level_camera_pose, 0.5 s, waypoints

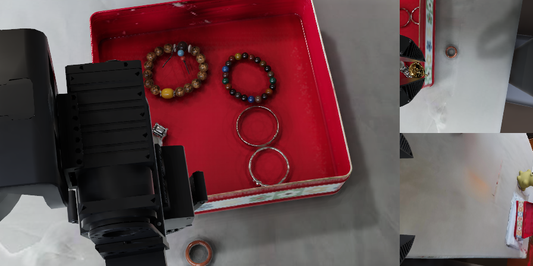R 449 544 228, -28 58 77, 93 -2 36, 94. L -48 580 110, 1 100 2, -99 1 -15, 23. Camera 718, 0 95 32, 100 0 0
R612636307472558577593498536094 L488645277501600502401501485023

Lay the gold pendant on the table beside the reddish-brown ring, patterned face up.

L486675273500600500401500486009
